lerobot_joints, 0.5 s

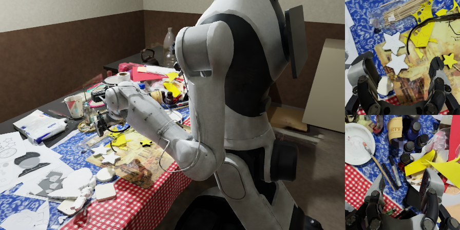R joints -91 -27 100 -116 -27 -25 65, 407 -332 198, 48 35 -81, 69 -72 9, 67. L joints 94 -77 -92 -125 69 -16 -72, 394 229 136, 59 -23 -77, -40 -92 -3, 90. Camera -258 823 659, 46 -75 -48, -85 -52 0
{"right_j1.pos": -91.1, "right_j2.pos": -26.9, "right_j3.pos": 100.3, "right_j4.pos": -115.7, "right_j5.pos": -26.6, "right_j6.pos": -25.0, "right_j7.pos": 64.7, "right_grip.pos": 56, "left_j1.pos": 94.4, "left_j2.pos": -76.7, "left_j3.pos": -91.6, "left_j4.pos": -125.1, "left_j5.pos": 69.3, "left_j6.pos": -16.4, "left_j7.pos": -72.0, "left_grip.pos": 75}

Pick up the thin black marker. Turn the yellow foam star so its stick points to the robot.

{"right_j1.pos": -83.7, "right_j2.pos": -25.7, "right_j3.pos": 86.5, "right_j4.pos": -110.3, "right_j5.pos": -30.3, "right_j6.pos": -34.7, "right_j7.pos": 65.3, "right_grip.pos": 33, "left_j1.pos": 94.3, "left_j2.pos": -76.5, "left_j3.pos": -80.3, "left_j4.pos": -125.0, "left_j5.pos": 74.5, "left_j6.pos": -10.9, "left_j7.pos": -75.1, "left_grip.pos": 63}
